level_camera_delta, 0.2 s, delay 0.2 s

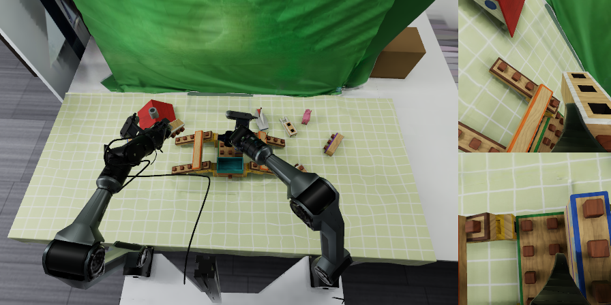R 30 856 488, -3 89 46, 99 8 -8, 45. L -204 755 467, 30 61 73, 57 -73 38, 31. Camera 977, 0 89 46, 100 0 0

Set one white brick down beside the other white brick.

R457453499489549572501 L595544542464469433469
